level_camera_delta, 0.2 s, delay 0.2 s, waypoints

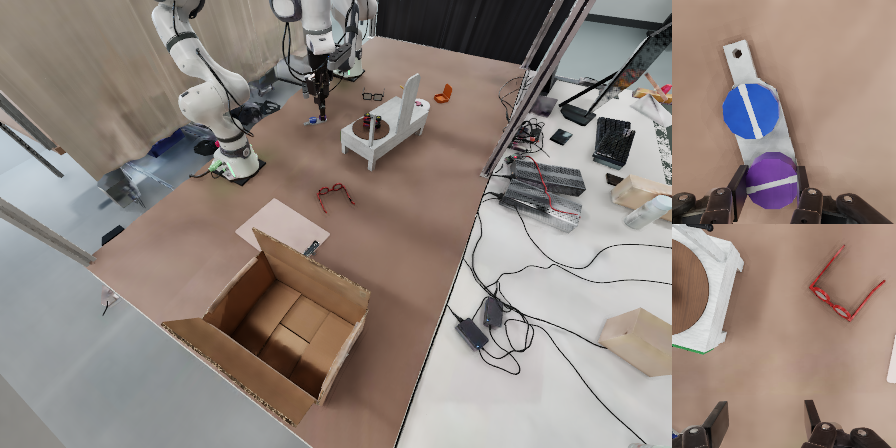R -61 522 946, 0 100 0, -49 0 -87, 63. L -87 838 1325, 0 100 0, -10 0 99, 40. Camera 864, -1 81 58, 100 2 0

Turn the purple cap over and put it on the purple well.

R499500500501501500499 L500506500500499500460
